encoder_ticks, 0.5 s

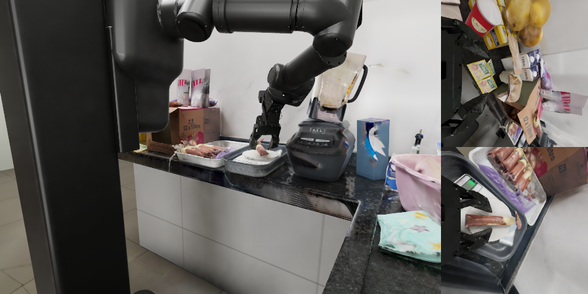R joints -60 -76 84 -127 -80 32 -17, 409 -195 66, 48 37 -79, 62 -79 0, 50. L joints 20 21 67 -110 -4 28 -96, 264 545 161, 72 -41 -57, -48 -88 3, 95. Camera -508 -643 299, 79 57 -21, 58 -81 0
1369,1180,3004,607,1133,2411,1849,50,2271,2292,2808,800,1998,2369,961,95

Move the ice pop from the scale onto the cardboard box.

1369,1180,3004,607,1133,2410,1849,0,2271,2292,2808,800,1998,2369,961,95
